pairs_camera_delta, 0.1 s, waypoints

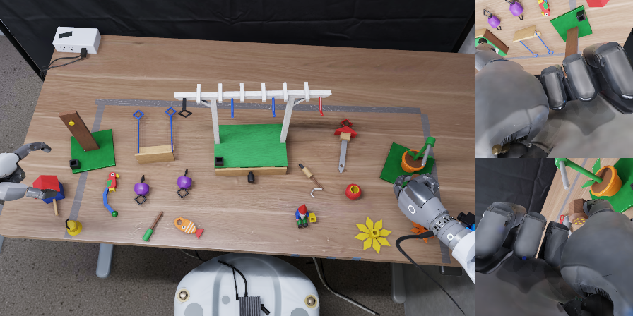R 454 61 1055, 44 -53 73, 83 54 -11, 25, tips -45 -149 234, -43 -182 235, -20 -146 137, 1 -146 132, 19 -154 122. L -427 40 928, 51 25 82, -32 -83 45, 96, tips -48 118 233, -51 231 232, -8 146 136, 12 148 131, 31 153 121. Camera 1133, 0 -43 -90

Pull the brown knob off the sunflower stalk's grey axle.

R: position x=-3 y=+1 z=+6 rotation rx=-2.7 ry=-4.6 rz=+7.9 grip=-25 | L: position x=+0 y=-1 z=+0 rotation rx=+0.0 ry=+0.0 rz=+0.0
